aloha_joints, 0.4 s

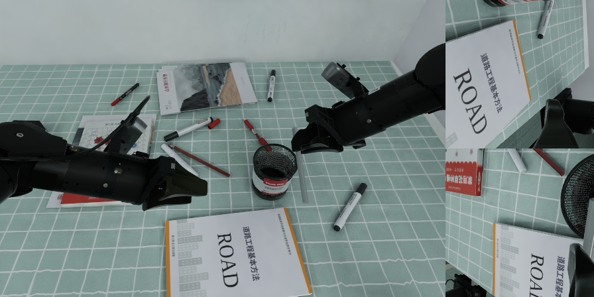R joints 13 89 -69 45 60 -12, 321 -89 187, 16 64 -75, 12 -77 -63, 10. L joints -7 73 -48 -60 66 25, 228 94 199, 10 -83 -55, -17 -56 81, 40. Camera 20 55 559, 62 -2 -78, -3 -100 0
[-0.129, 1.274, -0.839, -1.050, 1.145, 0.441, 0.40, 0.228, 1.551, -1.206, 0.793, 1.053, -0.206, 0.10]

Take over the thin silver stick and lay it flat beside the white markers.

[-0.129, 1.262, -0.840, -1.048, 1.164, 0.440, 0.40, 0.062, 1.703, -1.353, 0.344, 1.115, -0.076, 0.00]
